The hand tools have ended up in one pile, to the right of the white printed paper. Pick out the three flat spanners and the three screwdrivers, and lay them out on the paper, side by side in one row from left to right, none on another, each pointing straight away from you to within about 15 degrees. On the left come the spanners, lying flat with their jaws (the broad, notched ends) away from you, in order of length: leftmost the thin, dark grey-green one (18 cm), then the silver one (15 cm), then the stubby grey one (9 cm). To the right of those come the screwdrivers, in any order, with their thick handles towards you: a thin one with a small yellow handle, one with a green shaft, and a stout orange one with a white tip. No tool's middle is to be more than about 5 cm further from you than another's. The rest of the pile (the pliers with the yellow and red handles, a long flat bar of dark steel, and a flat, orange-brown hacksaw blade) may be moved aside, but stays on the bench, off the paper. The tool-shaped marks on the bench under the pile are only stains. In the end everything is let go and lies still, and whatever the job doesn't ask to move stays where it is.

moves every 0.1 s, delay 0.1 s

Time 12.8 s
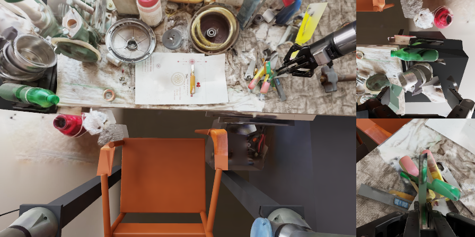C585 R599646308460591489442484580012 L349557251499589545400498502087

R501470500
R499457500
R498450500
R497457500
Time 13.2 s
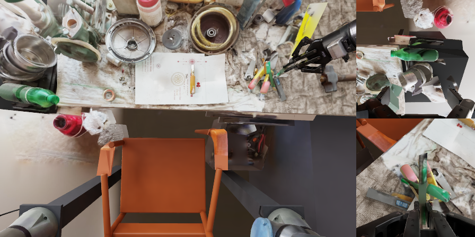C585 R599637307460591489442484580012 L349557251499589545400498502087

R498470500
R499487500
R499494501
hold
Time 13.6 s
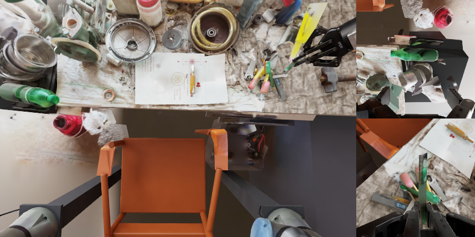C585 R598625307460591489442484580012 L349557251499589545400498502087

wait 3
R492500500500498499490
R485500499500497499490
R464500498501492497490
R449500497502489495490
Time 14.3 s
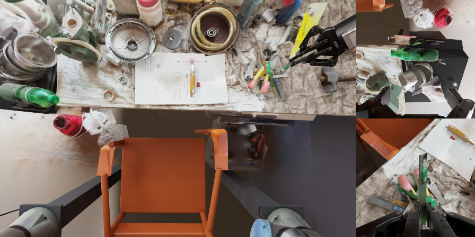C585 R596625308461591489440485579012 L349557251499589545400498502087

R430501495503484493490
R425501495503483493490
R420501495503482493490
R420501496504483493490
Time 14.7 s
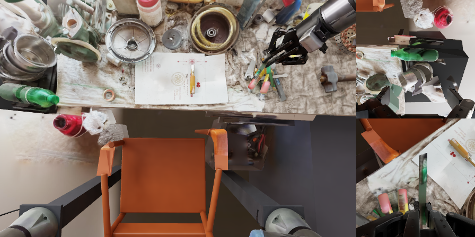C585 R570625306472595485425487565012 L349557251499589545400498502087

R420502496504483493490
R419501496505482494490
R420501497505482494490
R419502496505482494490
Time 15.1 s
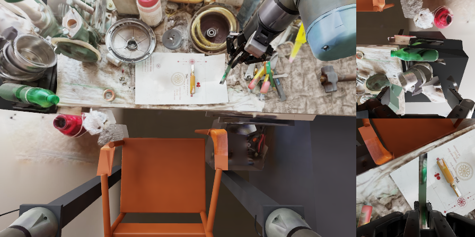C585 R540625305483598486411491545012 L349557251499589545400498502087

R420502496505483494490
R419502496506483495490
R420502496506483495490
R420502497507483495490
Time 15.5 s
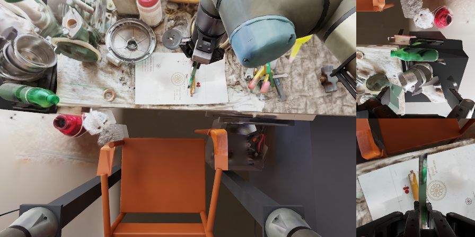C585 R510625304492599491403495524012 L349557251499589545400498502087

R423504496506483496490
R425507496506484496490
R443522497504488497490
R461537498503492498490
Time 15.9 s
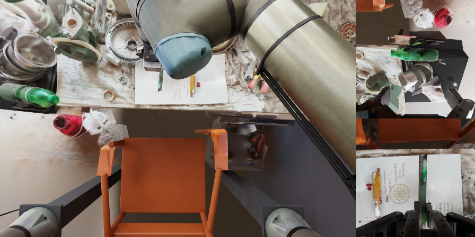C585 R482626304499600498400499503012 L349557251499589545400498502087

R484550499501496499490
R494555499
R501553499
R501548499
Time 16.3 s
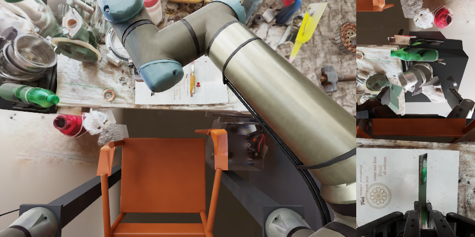C585 R475640304500600500400500498012 L349557251499589545400498502087

R501533499
R501523498
R501511499
R501507499
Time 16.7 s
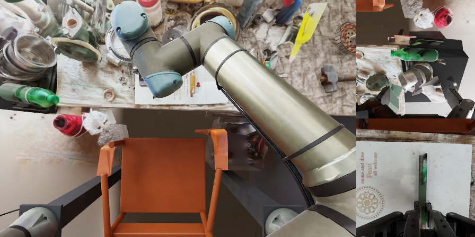C585 R475653304500600500400500498012 L349557251499589545400498502087

R501503499500500500515
R501503499500500500515
R501503499500500500515
R501501500500500500506
